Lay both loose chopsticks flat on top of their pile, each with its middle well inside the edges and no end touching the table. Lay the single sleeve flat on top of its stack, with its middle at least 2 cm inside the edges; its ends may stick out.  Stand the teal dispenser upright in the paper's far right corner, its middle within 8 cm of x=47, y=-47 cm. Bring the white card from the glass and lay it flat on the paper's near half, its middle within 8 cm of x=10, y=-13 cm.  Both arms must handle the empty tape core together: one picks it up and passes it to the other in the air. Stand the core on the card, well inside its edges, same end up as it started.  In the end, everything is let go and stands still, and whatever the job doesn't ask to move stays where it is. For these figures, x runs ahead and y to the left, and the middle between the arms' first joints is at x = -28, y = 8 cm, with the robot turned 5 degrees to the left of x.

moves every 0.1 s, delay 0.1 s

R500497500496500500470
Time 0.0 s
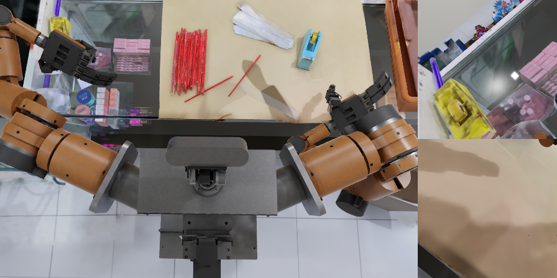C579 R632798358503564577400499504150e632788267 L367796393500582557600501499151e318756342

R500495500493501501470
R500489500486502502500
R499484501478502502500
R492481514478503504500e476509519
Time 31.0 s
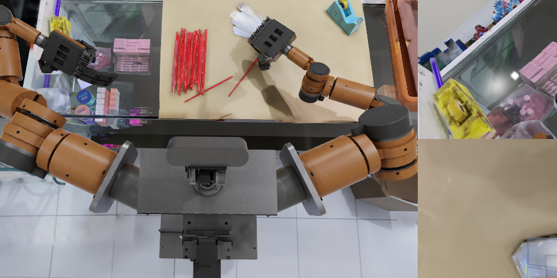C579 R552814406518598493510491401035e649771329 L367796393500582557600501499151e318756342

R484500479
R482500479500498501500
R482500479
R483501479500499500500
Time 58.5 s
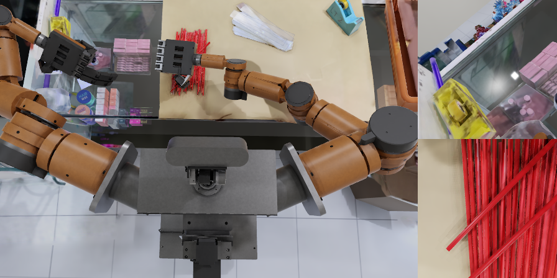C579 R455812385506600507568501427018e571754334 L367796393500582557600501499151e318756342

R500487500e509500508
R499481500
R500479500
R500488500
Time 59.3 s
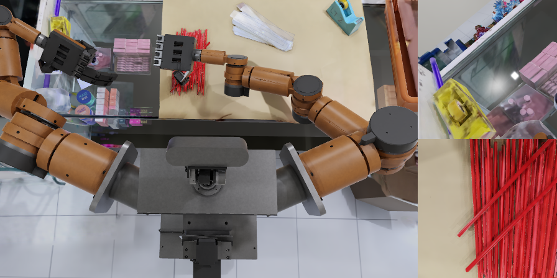C579 R455804385506600507568501427018e576753340 L367796393500582557600501499151e318756342

R502488499503499499539 L505503501500492500460
R507496498512498497510 L510507501500485500460
R512507497522497493500 L514509501500478500460e492523466
R512507492523495493500 L514510500501477499475e495524462
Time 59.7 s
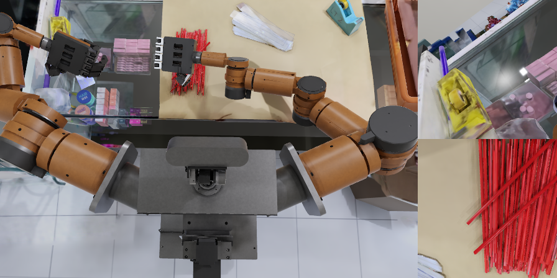C579 R458802385511597523570509429057e580757340 L370797394488582556598501519071e317763335

R513507493525495493500 L514511499500477500475
R514504493526496492500 L510508500500484500500
R513501492526495492500 L506505500501491500500
R511497492526495492500 L503502500500496500500
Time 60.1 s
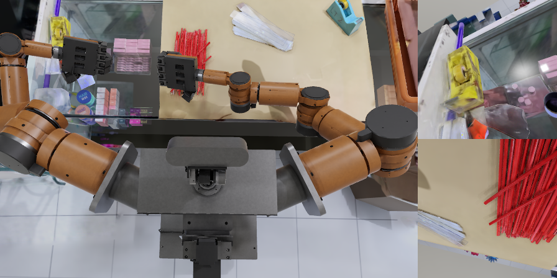C579 R463803382520577560577526442056e586765336 L376801394473582551589501546046e317772322

R511495491527495492500
R509492489525495492500
R508491489523496492500e503485516
R505493492517496494500
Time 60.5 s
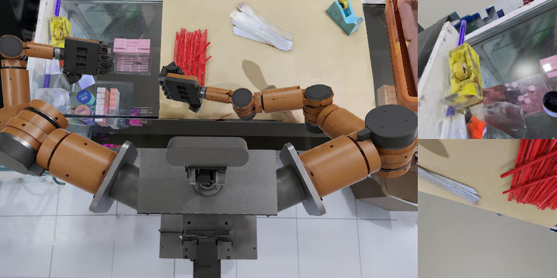C579 R468799378523545586585535460056e590766337 L376801394472582550588501548046e317773321

R503497495510498496500
R502499497505499499500
R500501499e500495505
R500502500e498494505
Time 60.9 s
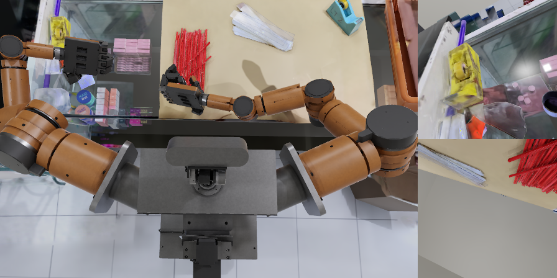C579 R469797376522531592587536467056e590763340 L376801394472582550588501548046e317773321

hold
hold
hold
hold
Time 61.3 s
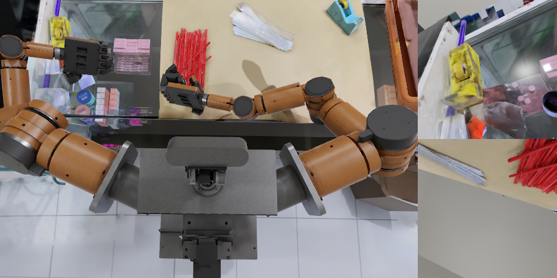C579 R469797376522531593587536467056e590761341 L376801394472582550588501548046e317773321

hold
hold
L497502506
L493504511
L489509518
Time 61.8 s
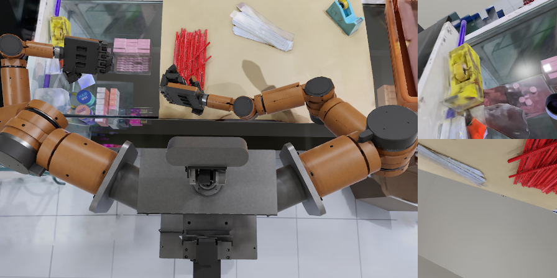C579 R469797376522531593587536467056e590761342 L375802396472582550588500548046e318772322

L486515524
L492516514
L498517503
L500516500
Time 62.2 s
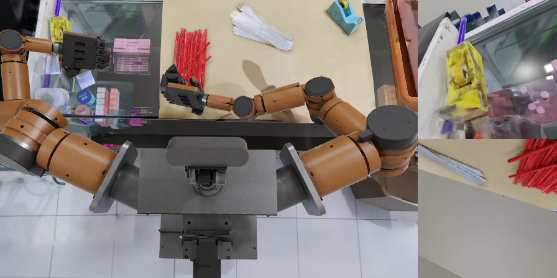C579 R469797376522531593587536467056e590761342 L371808403472582550588500548046e318771326

L500513500
L500506500
hold
hold
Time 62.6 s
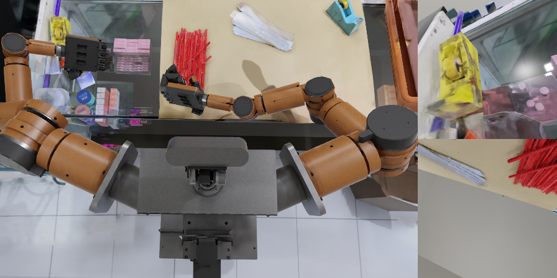C579 R469797376522531593587536467056e590761342 L371812403472582550588501548046e319772325

hold
L500501500
L500502500
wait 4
L500501500500500500489
L500501500500500500489
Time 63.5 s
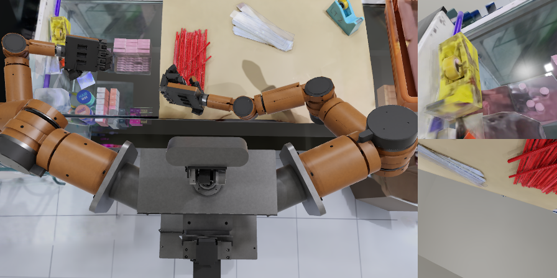C579 R469797376522531593587536467056e590761342 L371813403472582550588500548042e319772325

hold
hold
hold
hold
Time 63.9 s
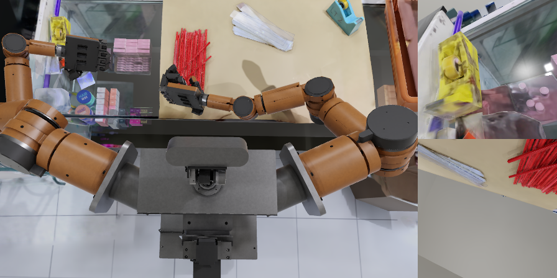C579 R469797376522531593587536467056e590761342 L371813403472582550588501548035e319772325

L500501500500500500491
L500502500500500500491
hold
hold
hold
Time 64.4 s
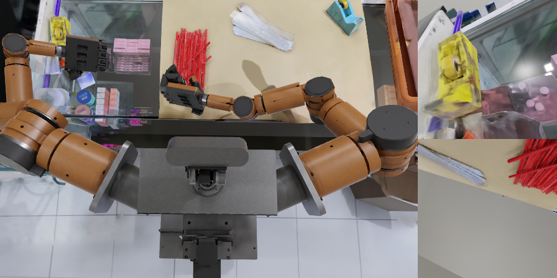C579 R469797376522531593587536467056e590761342 L371813403472582550588500548027e320772325

hold
L500497499
L500493499
L500486500
L500480500
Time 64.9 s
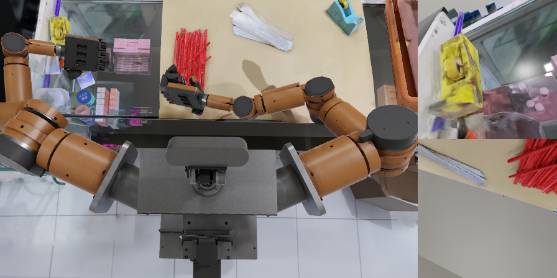C579 R469797376522531593587536467056e590761342 L371811403472582550588501548027e319772325

L499484501
L499490501
L500495500
hold
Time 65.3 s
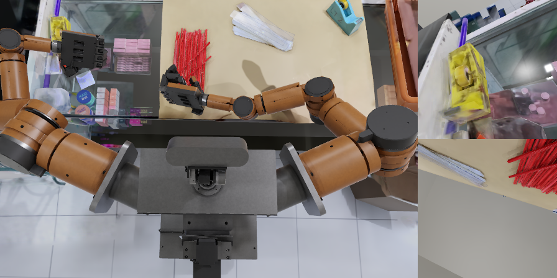C579 R469797376522531593587536467056e590761342 L371805403472582550588501548027e318770327

hold
hold
L507500502500498501500
L513500505500497501500
L527498510499496503500
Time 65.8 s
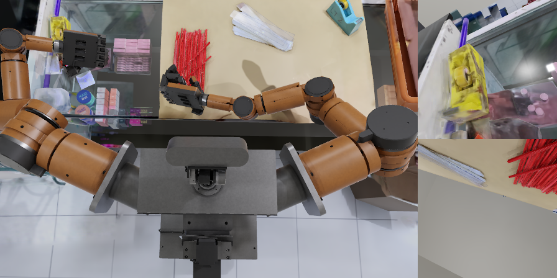C579 R469797376522531593587536467056e590761342 L373805404470582549587501550027e319770327

L540497515499493505500
L546495517500492505500
L549495517500492505500
L550494516500492506500
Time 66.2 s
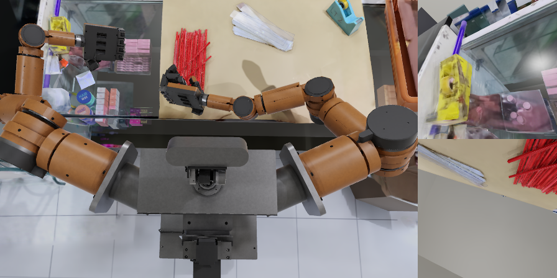C579 R469797376522531593587536467056e590761342 L388804408460581544581508559027e324771333

L552493514500492506500
L552492511500491506500
L553491509500491506500
L554489507501491507500
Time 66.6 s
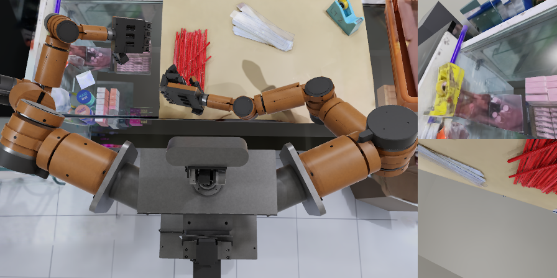C579 R469797376522531593587536467056e590761342 L413802414444576534568518571027e342769345

L554489503500490507500
L554488499500490507500
L554487495499490507500
L553486491499490506500
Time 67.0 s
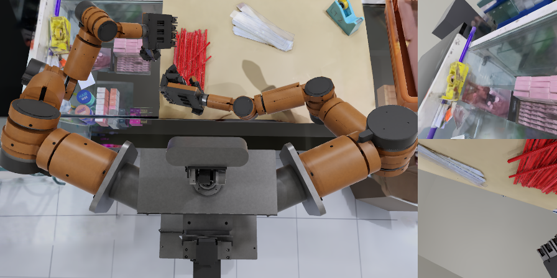C579 R469797376522531593587536467056e590761342 L435799414431569522552526581027e367765354

L552486487500490506500
L551485483499491507500
L550484479499491507500
L545488476500491506500
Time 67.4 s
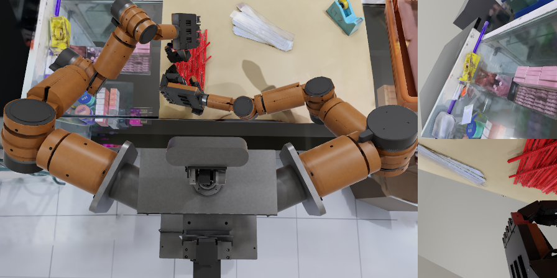C579 R469797376522531593587536467056e590761342 L457793407421561508534532588027e395757354

L541491474499492506500
L527501473499496504500
L516511472500499501500
L507513480
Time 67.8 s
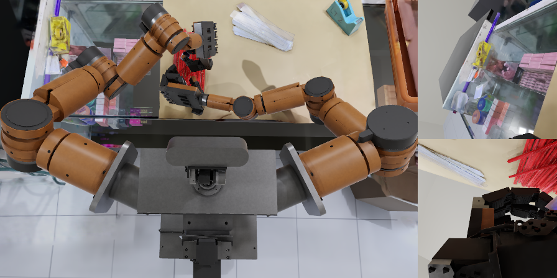C579 R469797376522531593587536467056e590761342 L471792395417555499522535591027e412749348

L503510486e496503500
L501505493e496499503
hold
hold
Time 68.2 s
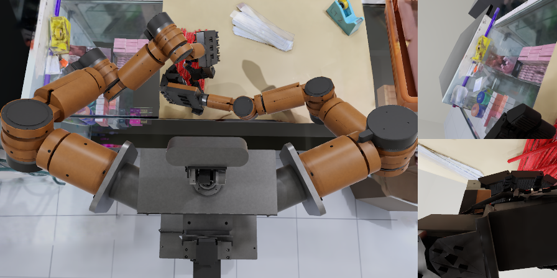C579 R469797376522531593587536467056e590761342 L472796390416555499522535591027e412751346

hold
R501499506
R501497511
R502495516e500484513
R502494520e500480516
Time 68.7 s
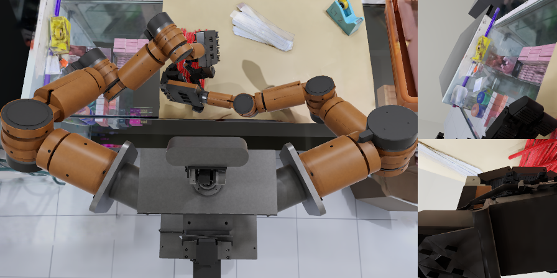C579 R469797379522532592587536467056e591760343 L472796390416555499522535591027e412751346

R502493519
R502495514
R501497511
R501497510
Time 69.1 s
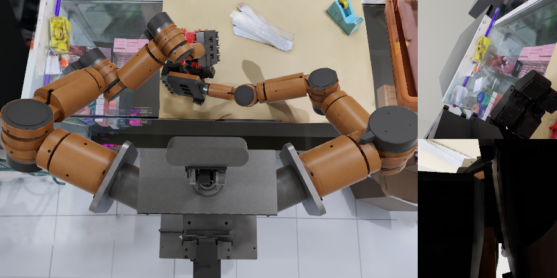C579 R470795386522531593587536468056e591755347 L472796390416555499522535591027e412751346

R501498506e500494504
Re499494503
hold
hold
